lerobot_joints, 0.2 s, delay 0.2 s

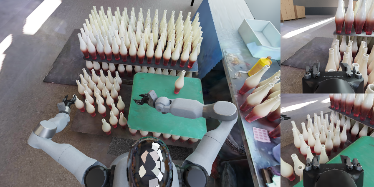R joints -141 -53 89 105 107 -12 18, 582 37 441, 56 56 -61, 71 -71 -1, 60. L joints 148 32 -52 -64 -130 -31 8, 678 603 337, 94 10 -34, 11 -99 0, 61. Camera -83 37 1473, 56 -2 -83, -1 -100 2
{"right_j1.pos": -141.1, "right_j2.pos": -53.2, "right_j3.pos": 89.4, "right_j4.pos": 105.2, "right_j5.pos": 106.8, "right_j6.pos": -11.9, "right_j7.pos": 17.9, "right_grip.pos": 59, "left_j1.pos": 147.6, "left_j2.pos": 32.1, "left_j3.pos": -51.9, "left_j4.pos": -64.4, "left_j5.pos": -129.6, "left_j6.pos": -31.0, "left_j7.pos": 8.4, "left_grip.pos": 60}

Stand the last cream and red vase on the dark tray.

{"right_j1.pos": -137.0, "right_j2.pos": -48.0, "right_j3.pos": 90.0, "right_j4.pos": 107.6, "right_j5.pos": 109.9, "right_j6.pos": -14.5, "right_j7.pos": 20.3, "right_grip.pos": 60, "left_j1.pos": 144.6, "left_j2.pos": 28.9, "left_j3.pos": -53.3, "left_j4.pos": -67.7, "left_j5.pos": -124.6, "left_j6.pos": -28.8, "left_j7.pos": 5.4, "left_grip.pos": 60}
